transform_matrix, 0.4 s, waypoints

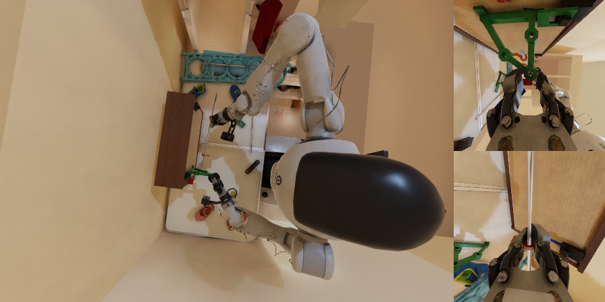R 426 -229 243, 68 30 -66, 70 1 72, 7. L 388 48 242, 61 -79 0, 5 5 100, 25. Camera 323 -55 1189, 1 -4 -100, -99 -12 0
right matrix: -0.225 0.696 0.682 0.426 0.952 0.009 0.305 -0.229 0.206 0.718 -0.665 0.243; gripper: 0.007
left matrix: 0.791 0.053 0.610 0.388 0.608 0.046 -0.792 0.048 -0.070 0.998 0.005 0.242; gripper: 0.025

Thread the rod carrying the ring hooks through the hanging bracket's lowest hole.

right matrix: -0.225 0.696 0.682 0.426 0.953 0.010 0.304 -0.229 0.205 0.718 -0.665 0.243; gripper: 0.000
left matrix: 0.822 0.068 0.565 0.387 0.565 0.026 -0.825 0.050 -0.071 0.997 -0.017 0.243; gripper: 0.012
